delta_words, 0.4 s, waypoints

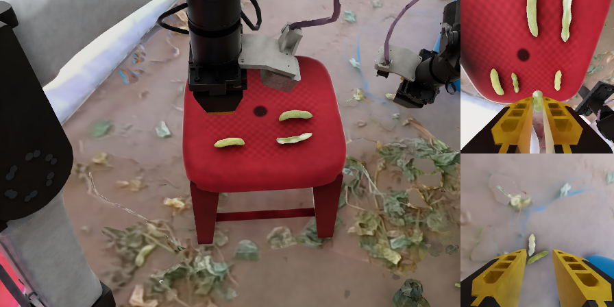R 326 646 572, -17 87 47, 40 -37 84, 38. L -38 410 352, -3 100 0, 3 0 -100, 12. Camera 687, -5 84 54, 100 6 0

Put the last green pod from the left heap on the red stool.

R right 1 up 5 away 4 tipaway 1 open 2 L right 2 up 1 away 4 tipaway 1 tipright 1 close 2
